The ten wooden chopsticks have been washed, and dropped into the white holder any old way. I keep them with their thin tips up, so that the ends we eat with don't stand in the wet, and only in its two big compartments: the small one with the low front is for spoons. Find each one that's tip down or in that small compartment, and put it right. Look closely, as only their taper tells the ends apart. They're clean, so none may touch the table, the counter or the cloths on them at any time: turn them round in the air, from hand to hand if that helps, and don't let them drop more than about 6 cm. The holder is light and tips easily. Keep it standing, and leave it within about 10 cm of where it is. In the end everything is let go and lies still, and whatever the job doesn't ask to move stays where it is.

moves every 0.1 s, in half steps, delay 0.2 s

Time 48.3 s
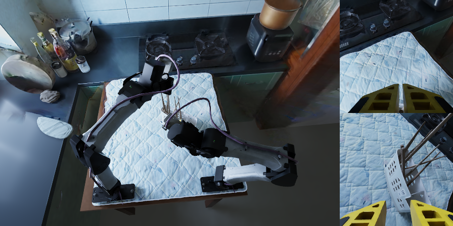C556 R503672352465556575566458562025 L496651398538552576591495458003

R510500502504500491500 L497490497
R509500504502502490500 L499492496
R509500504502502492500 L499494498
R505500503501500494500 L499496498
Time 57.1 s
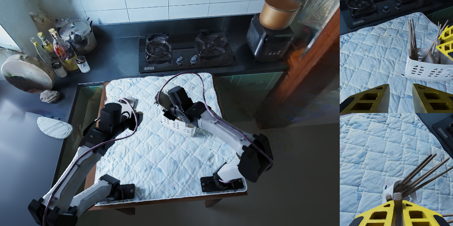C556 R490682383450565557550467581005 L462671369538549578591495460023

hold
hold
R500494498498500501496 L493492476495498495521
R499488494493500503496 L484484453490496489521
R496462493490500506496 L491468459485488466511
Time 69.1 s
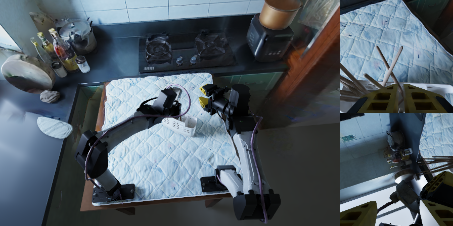C556 R529654382436526573503595469044 L506687390541562567589488456011

L457422430488502497500
L452392415487506487500
L452378442485510470500
L456384469481514457500
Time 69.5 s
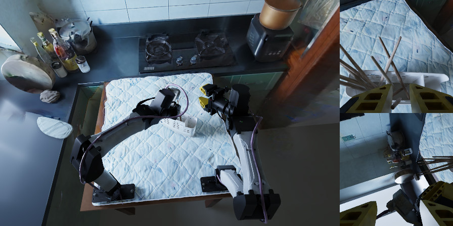C556 R529654382436526573503595469044 L503684386541564565589488456018

L457456500483512457500
L462524512486510462500
L471592499484512472518
L476616498485510476518
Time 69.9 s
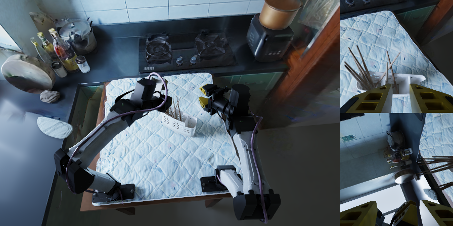C556 R529654382436526573503595469044 L495664382553557563584472454018

L478594499488506483510
L478564499493502488500
L493512503501502488500
L501490504505502489500
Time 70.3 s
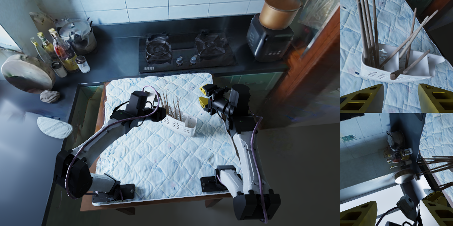C556 R529654382436526573503595469044 L486688380557562553582459459035

L503482503506502491500
L501484502504502491500
L500486500504500493500
L500490500
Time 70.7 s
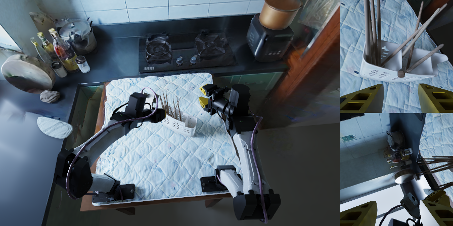C556 R529654382436526573503595469044 L486690381559561553581457459035

L500496498
hold
hold
hold
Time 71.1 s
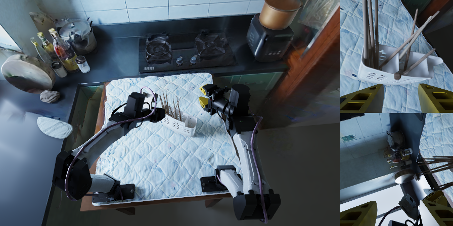C556 R529654382436526573503595469044 L486688381561558554579456458035

hold
hold
L507506516499502498488
L516510528495502495488
L524520537495502497493
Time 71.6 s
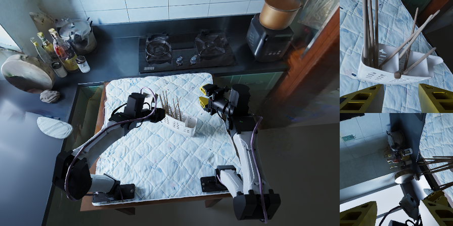C556 R529654382436526573503595469044 L486688381561558554579455458033

L532524540
L528514531
L526502522
L519494517
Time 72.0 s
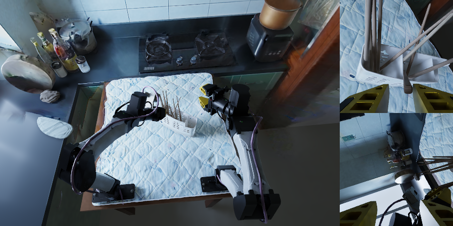C556 R529654382436526573503595469044 L488693384561560551579453460024

L515492514
L512496509
L512498509
L513498507
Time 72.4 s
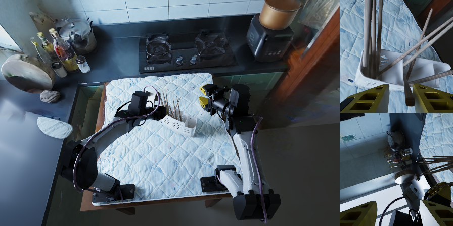C556 R529654382436526573503595469044 L489693386562558552578453460024

L513498507
L511498507
L505496505
L501498504
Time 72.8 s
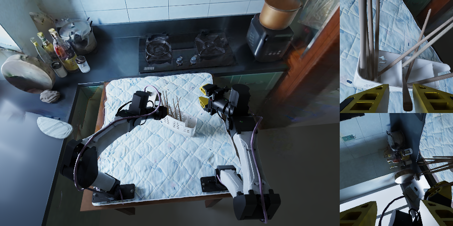C556 R529654382436526573503595469044 L490694386562558552578453459024

hold
hold
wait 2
L498500500500500502476
L500498500500500502476
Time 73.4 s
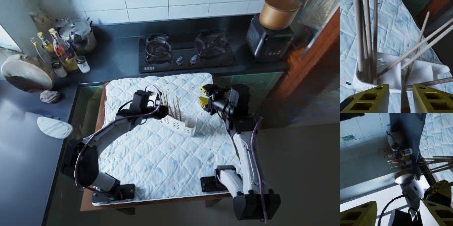C556 R529654382436526573503595469044 L491693387563558552578453459024

L498500500500500502491
L496504499
L490502491493502503500
L483500484488504506500
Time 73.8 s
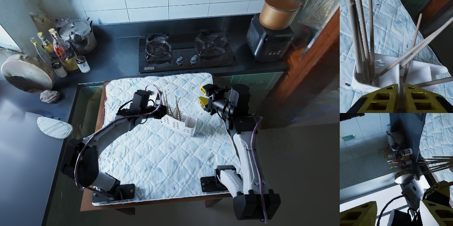C556 R529654382436526573503595469044 L491693387563558552578453459005

L469476476486504507496
L457452472484508507496
L441416470487508503496
L432390466489508502496
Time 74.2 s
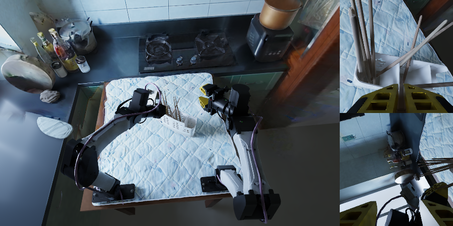C556 R529654382436526573503595469044 L489691387562561550579453460005

L431376463491508502496
L436376458489510502496
L439386455485510501496
L439398453482512500496
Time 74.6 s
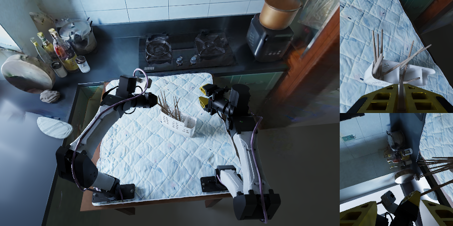C556 R529654382436526573503595469044 L481674388561561550579453461005

L446408461478512497496
L450408466477510493496
L462400485485508476496
L469396499495504460496
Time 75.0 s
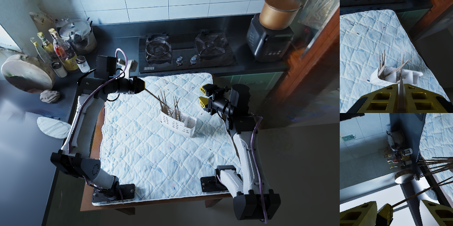C556 R529654382436526573503595469044 L469646388562559553579453460005

L483430504488500438496
L494460509481498422496
L510506502474496410496
L520518492481492407496
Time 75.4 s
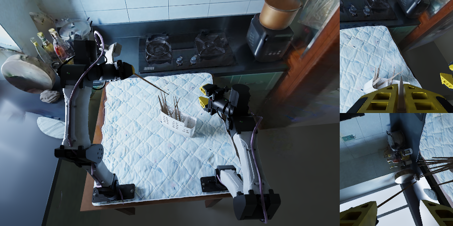C556 R529654382436526573503595469044 L462631391569547555570439463005

L538516480488486401496
L546500480499480397496
L561492477507484401496
L574504466507486401496
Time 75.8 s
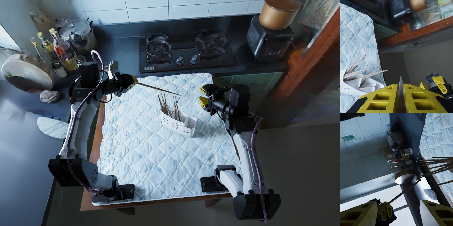C556 R529654382436526573503595469044 L462645391578531555546412485005

L570526465499492424496
L560538465494496447496
L529504474502496466496
L502468490511494480496
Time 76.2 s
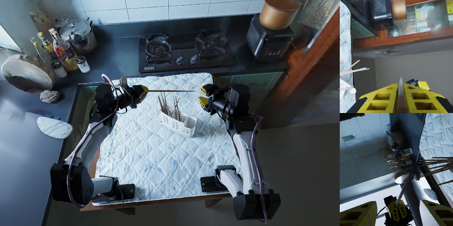C556 R529654382436526573503595469044 L475657387581506559510401495005

L489458495515494487496
L492472492510496492496
L494484490507498496496
L494488490505498497496
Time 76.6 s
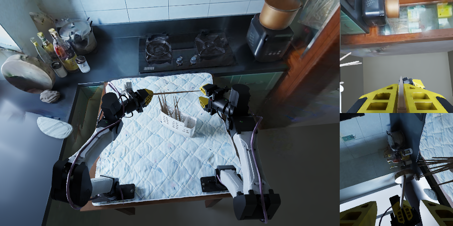C556 R529654382436526573503595469044 L478657386581498559501400495005

L496494491
L497500493
L499504498
L498506501
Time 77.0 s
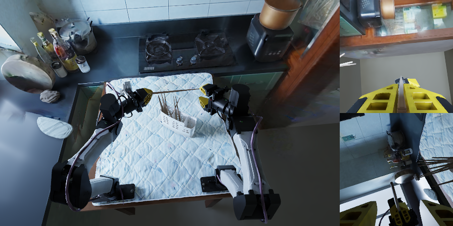C556 R529654382436526573503595469044 L478654385580495560499400492005

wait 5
R492500517501500496500
R484498533503502495500
R473500547503502495500
R463506553
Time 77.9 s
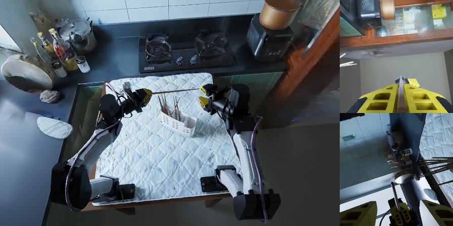C556 R528653382437526573503595469044 L477655385580494560499400492005

R470510542500500498500
R477510529
R489496512504502501460
R493492504504500501460
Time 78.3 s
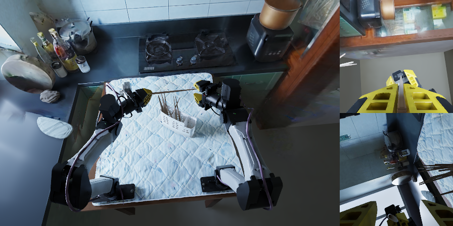C556 R523656390436529572506594467044 L477655385580494560499400492005

R495496503502500500477
R495500503
R496500501
R496500501
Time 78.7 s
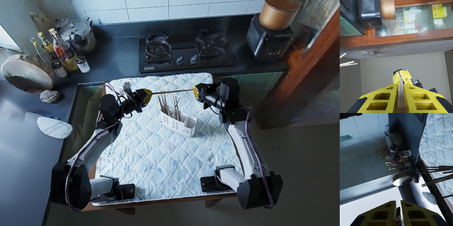C556 R522656390437527572506595469004 L477655385580495560499400493005

R498500501
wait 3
L502500499500502500540
L502500499500500500540
L487502485500504500527
L474504469498506500500
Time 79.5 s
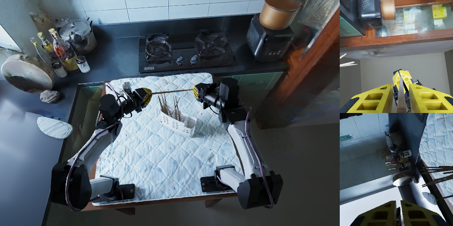C556 R522656391437527572506595469004 L477655385580495560499400493030

L450506451
L438500438
R503506497504496484497 L447496445502504499500
R507514496506494466497 L464498459502504500500
